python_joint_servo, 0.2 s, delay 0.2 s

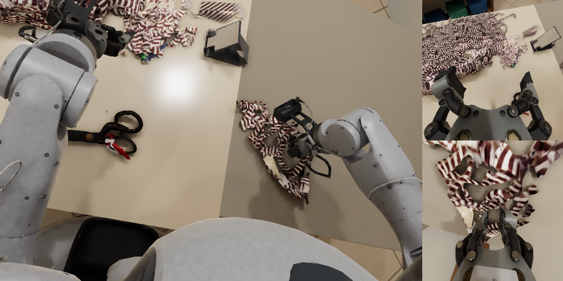R joints -45 -36 31 -91 -33 -7 76, 376 -314 27, 0 0 -100, 66 -75 0, 23. L joints 89 -84 -92 -127 79 -7 -64, 458 241 229, 81 -12 -58, -16 -99 -3, 121. Camera 105 224 861, 26 -33 -91, 15 -91 38
right.servo_j([-0.779, -0.622, 0.542, -1.593, -0.576, -0.122, 1.334])
right.gripper.move(0.023)
left.servo_j([1.550, -1.464, -1.610, -2.216, 1.379, -0.124, -1.111])
left.gripper.move(0.121)

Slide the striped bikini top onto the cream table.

right.servo_j([-0.777, -0.621, 0.538, -1.590, -0.575, -0.121, 1.334])
right.gripper.move(0.006)
